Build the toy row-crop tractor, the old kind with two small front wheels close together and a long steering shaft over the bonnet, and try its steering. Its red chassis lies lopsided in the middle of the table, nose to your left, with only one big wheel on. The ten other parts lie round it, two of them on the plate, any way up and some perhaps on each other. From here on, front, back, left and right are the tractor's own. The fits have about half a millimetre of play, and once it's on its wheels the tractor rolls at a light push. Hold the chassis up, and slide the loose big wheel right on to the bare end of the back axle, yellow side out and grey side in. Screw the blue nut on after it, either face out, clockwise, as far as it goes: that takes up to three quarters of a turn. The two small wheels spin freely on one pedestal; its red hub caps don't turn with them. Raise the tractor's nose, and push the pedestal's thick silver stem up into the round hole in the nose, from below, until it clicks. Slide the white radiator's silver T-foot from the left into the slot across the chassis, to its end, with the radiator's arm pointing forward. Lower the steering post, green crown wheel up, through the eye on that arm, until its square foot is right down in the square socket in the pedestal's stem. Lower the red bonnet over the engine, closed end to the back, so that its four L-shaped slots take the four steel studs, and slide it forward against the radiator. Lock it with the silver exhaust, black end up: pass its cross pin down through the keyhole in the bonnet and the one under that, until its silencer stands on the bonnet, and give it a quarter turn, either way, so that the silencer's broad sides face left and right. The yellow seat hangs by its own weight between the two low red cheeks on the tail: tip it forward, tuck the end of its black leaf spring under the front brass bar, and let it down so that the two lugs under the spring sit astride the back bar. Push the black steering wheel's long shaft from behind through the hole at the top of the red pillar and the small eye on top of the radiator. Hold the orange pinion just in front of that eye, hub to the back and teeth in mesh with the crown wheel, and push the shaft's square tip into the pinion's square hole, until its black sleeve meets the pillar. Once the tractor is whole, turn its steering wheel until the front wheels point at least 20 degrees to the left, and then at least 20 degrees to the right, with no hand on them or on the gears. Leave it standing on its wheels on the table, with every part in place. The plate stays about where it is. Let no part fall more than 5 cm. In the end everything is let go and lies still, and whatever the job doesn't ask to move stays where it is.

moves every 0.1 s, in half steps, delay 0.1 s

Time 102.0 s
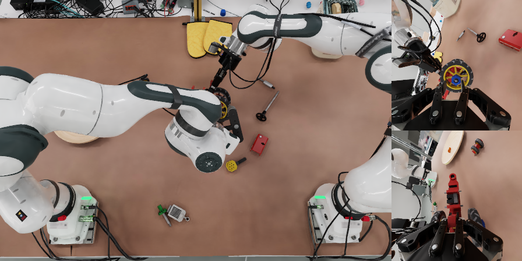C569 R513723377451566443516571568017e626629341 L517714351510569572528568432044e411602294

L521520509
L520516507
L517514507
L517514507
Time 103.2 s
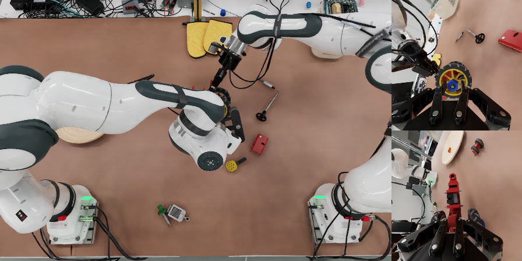C569 R513723377451566443516571568017e626629341 L520717352512568572526568431044e413605297

L496496500
L494496501
L494496501
L496496500
L495496498
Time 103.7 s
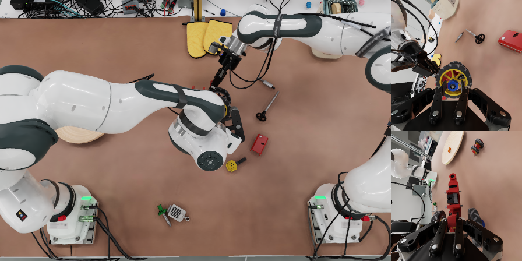C569 R513723377451566443516571568017e626629341 L520717352512568572527568431044e413605297

L495496498
L495496498
L495498498
L495498498
L495496498
L496496500
L496496500
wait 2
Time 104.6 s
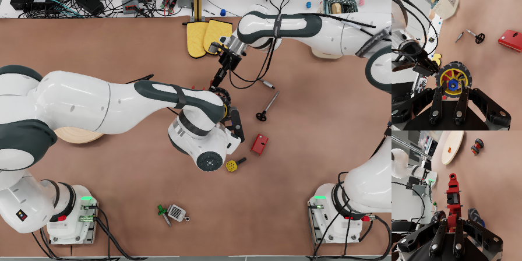C569 R513723377451566443516571568017e626629341 L519717352512568572526568431044e413605297

hold
L501502502500500500460
L501502502500500500460
L503502501500500500460
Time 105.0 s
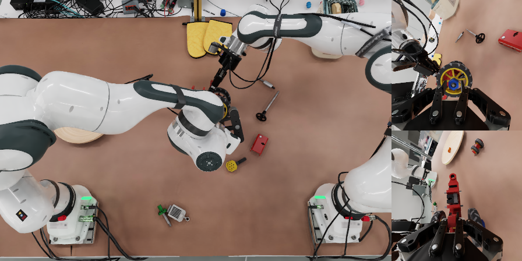C569 R513723377451566443516571568017e626629341 L519716352512568572526568432036e413604297

L502502499500500500472
L502502499500500500472
L503502501500500500472
hold
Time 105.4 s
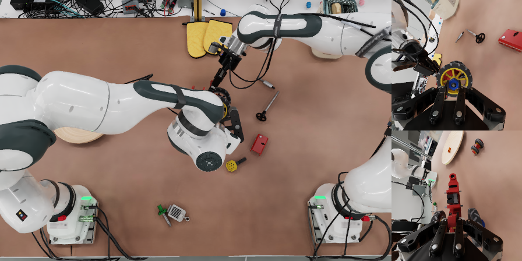C569 R513723377451566443517571568017e626629341 L519716352512568572526568432028e413604297

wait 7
L502500499499504503490
L504500498499506507490
L502500499501518522490
L502500499504530537490
L499500498505544554490
L497500499507554567490
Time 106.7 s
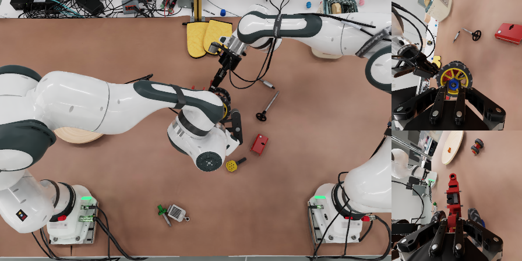C569 R513723377451566443517571568017e626629341 L519716352512568572511572431028e413604297

L497500499509562575490
L497500499508566578490
L497500499508560573490
L497500499508556569490
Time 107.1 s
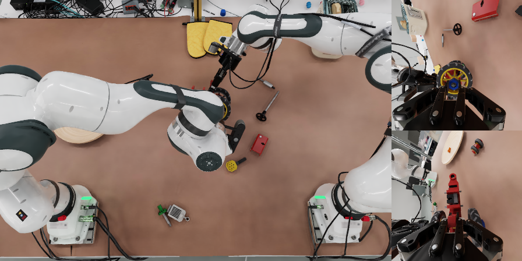C569 R513723377451566443517571568017e626629341 L519716352512568572462570440028e413604297

L497500499506544553490
L498500501505534543490
L500498500502520529490
L504496498501514518490
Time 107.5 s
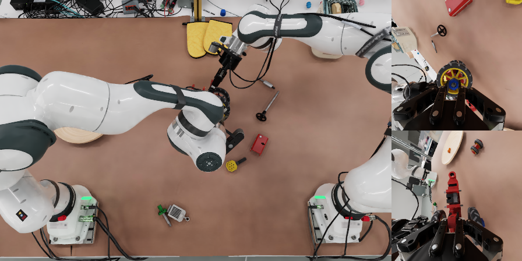C569 R513723377450566443517571568017e626629341 L518717352511568573435560453028e413604297

R496500497 L505496497500508513490
R496500497 L505496497500506512490
R496500497 L506496499499506510490
R496500497 L506496499499506510490
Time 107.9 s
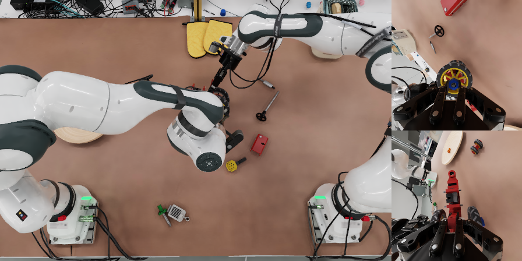C569 R513723377450566443517571568017e626629341 L518717352510568573432558455028e413604297

L508496498499504507490
L508496498498504505490
L509496500
L510496501
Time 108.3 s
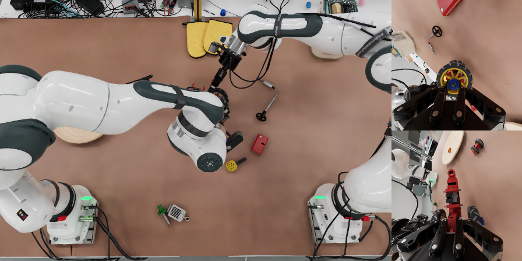C569 R513722377450566443516571568017e626629341 L517717352509568572429556456028e412604297

L510496501
L508498502
L508498502
L508498502
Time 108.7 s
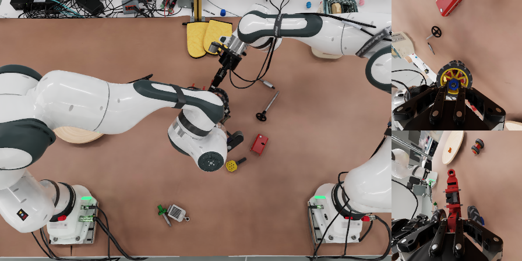C569 R513722377450566443516571568017e626629341 L517717352509569572429555456028e412605298

L508498502
L508498502501504502490
L505498502501508506490
L504500503502520520490
L501502502504532532490
L499502503506550549490
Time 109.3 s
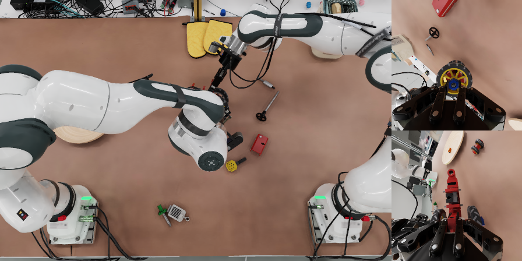C569 R513722377450566443516571568017e626629341 L517717352509569572423550461029e413605298

L499504503509562561490
R499504498 L499502503510570568470
R498504496 L499500503510574572469
R498504496 L499498503510570565468
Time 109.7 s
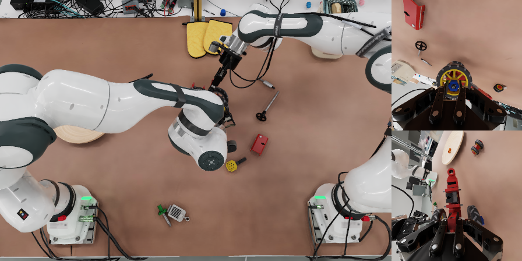C569 R513722378450566443516571568017e626629341 L517718352508570571403522490032e412605298

R498502496 L500496504509564559490
R498502496 L501494506507548542490
R496500497 L502492508506534528471
R496500497 L503490510505520513472
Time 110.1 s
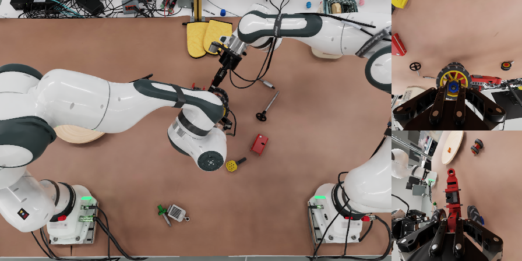C569 R513723377451566443516571568017e626629341 L517718351508570571403489522029e412605299

R496500497 L504490507504510503472
R496500497 L504490507504506498490
R496500497 L504490507503504496490
R496500497 L504490507503504496490
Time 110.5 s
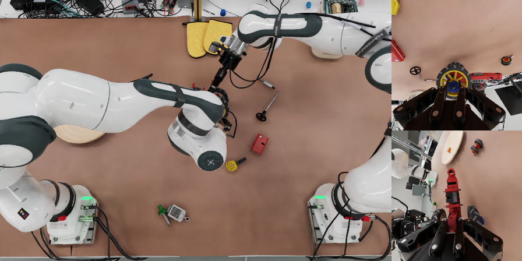C569 R513723377451566443516571568017e626629341 L517718351508570571405483527028e412605299

R496500497 L504490507503502496490
R496500497 L504490507503502496490
R496500497 L504490507503502496490
R496500497 L504490507503502496490
R496500497 L504490507502502495490
R496500497 L504490507502502495490
R496500497 L504490507502502495490
R496500497 L504490507502502495490
R496500497 L504490507502502495516
R496500497 L504490507502502495516
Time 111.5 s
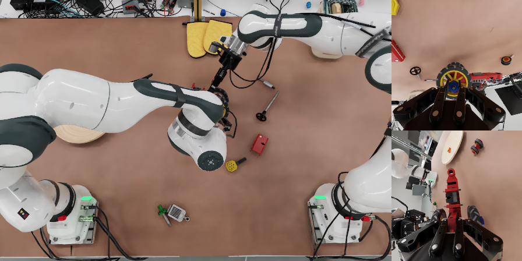C569 R513723377451566443516571568017e626629341 L517718351508570571405483527028e412605299

R496500497 L504490507502502495516
L502492508503502494510
R506498506 L492502502
R509498513 L490506499
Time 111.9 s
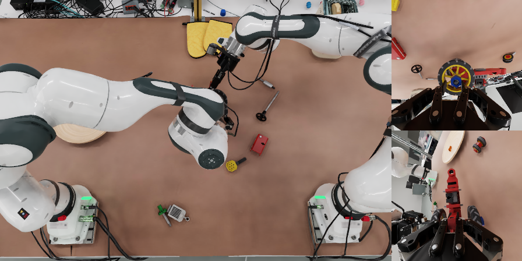C569 R512723376452566443516571568017e625629341 L518716353509569571406483528044e412605299

R509498513 L488508495
R508496511 L487506493
R507496508 L486506492
R505496504 L488502495
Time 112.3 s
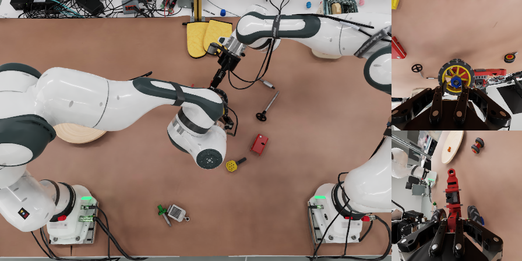C569 R512723377451566443517571568017e626629341 L518717353511569571405485529044e412605299

R502496499 L490498499
R500496496 L494492501
R497496495 L495492503
R499496494 L497494504
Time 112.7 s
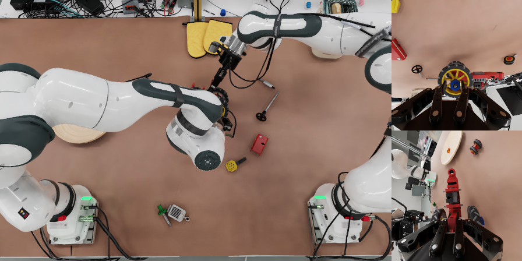C569 R513723378450566444517571568017e626629341 L517718352511569571405486528044e412605299

R500498496 L499498503
hold
hold
R504500498
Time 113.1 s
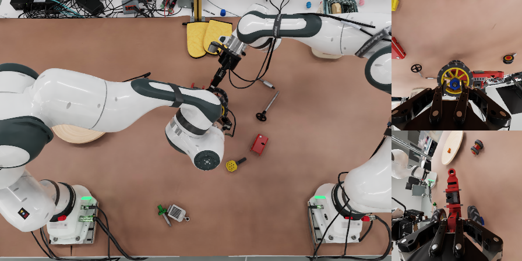C569 R512722377450566444517571568017e626629341 L517717352511569572405485528044e411604298

R503500496
R503500496
R503500496
hold
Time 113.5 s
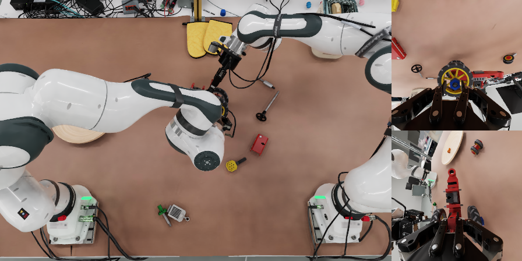C569 R513722377450566444517571568017e626629341 L517717352511569572405485528044e411604298

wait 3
L502494495
L501488490
L502470478
L499450469499498498500
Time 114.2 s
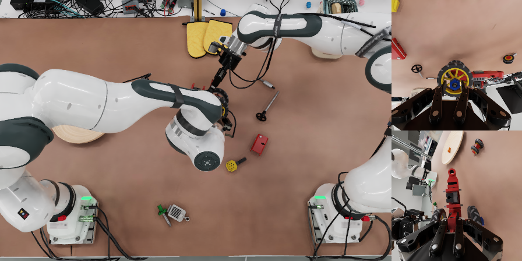C569 R513722377451566443517571568017e626629341 L517717352511569572405485528044e411604298

L489430467491488496534
L476418472482480496534
L458422493471466493534
L446432514461454487521
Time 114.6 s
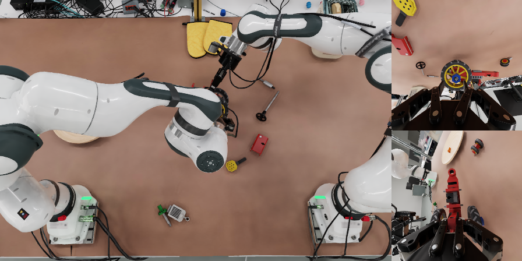C569 R513722377451566443517571568017e626629341 L517709347508572569403491522063e408601294

L438454532456438478510
L433470539455428472500
L433486539458418464500
L434494534460408460500
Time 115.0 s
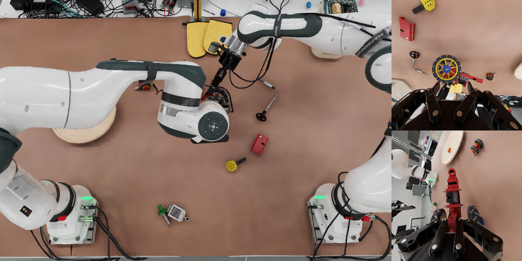C569 R513722377451566443517571568017e626629341 L507702352498585553401504489078e402597291

L436498533465400457500
L437498535470396457500
L436500537475390459500
L436502537478388460500
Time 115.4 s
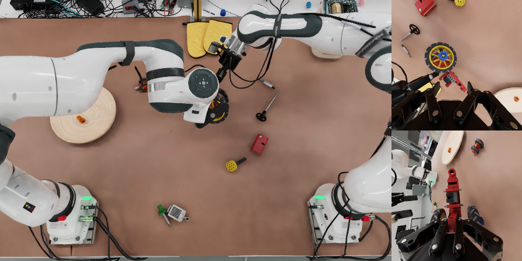C569 R513722377451566443517571568017e626629341 L497702358493594535423517439078e398596292

L434506538479386461500
L432510537480384463500
L430512538482382467500
L430514538483380468500
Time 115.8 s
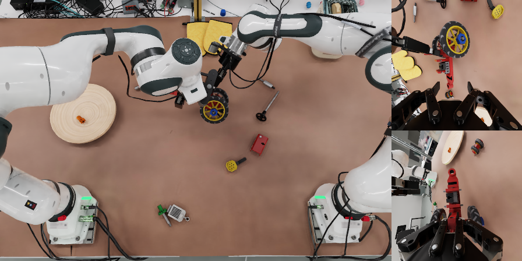C569 R513722377451566443516571568017e626629341 L486704365494598520476518405078e395595293

L432516537485380472500
L432518537485378472500
L432520537484378475500
L430520538484376475500
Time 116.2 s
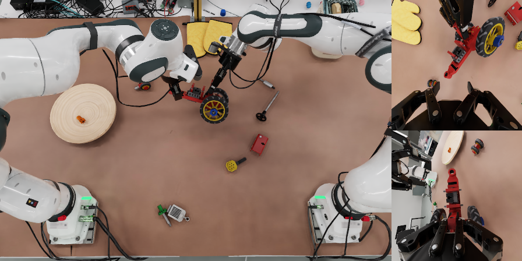C569 R513722377451566443516571568017e626629341 L475707372497600509541510409078e392595295

L430522538483376477500
L431524540482376480500
L433526539481376481500
L435530540481376481500
